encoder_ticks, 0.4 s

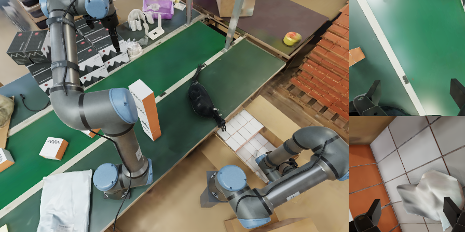R joints -153 -161 -121 24 129 17, 236 -673 -253, 63 14 -77, -75 -17 -64, 81. L joints -79 -105 -56 -111 91 -98, 586 260 446, -3 2 -100, 95 31 -2, 88. Camera -190 -45 1094, 50 2 -87, 1 -100 -2
304,216,670,2318,3513,2243,81,1147,856,1407,789,3087,935,88

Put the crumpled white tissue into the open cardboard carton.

263,419,574,2180,3521,2192,80,1147,856,1407,789,3087,935,88
